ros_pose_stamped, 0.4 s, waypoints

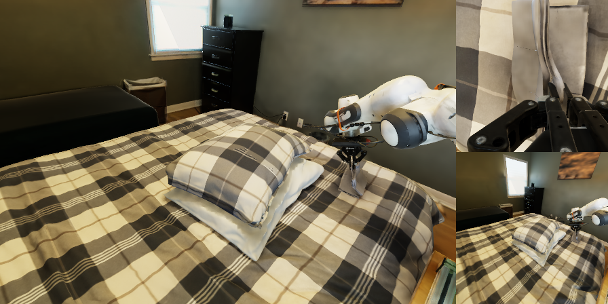R 536 495 115, 9 -33 -94, -26 91 -34, 9. Camera -544 190 712, 57 64 -51, 77 -64 6
pose: {position: {x: 0.5361, y: 0.4953, z: 0.1153}, orientation: {x: -0.136, y: 0.976, z: -0.170, w: 0.024}}
gripper: {position: 0.0092}

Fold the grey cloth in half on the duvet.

pose: {position: {x: 0.5314, y: 0.5102, z: 0.1060}, orientation: {x: -0.138, y: 0.976, z: -0.168, w: 0.024}}
gripper: {position: 0.0003}
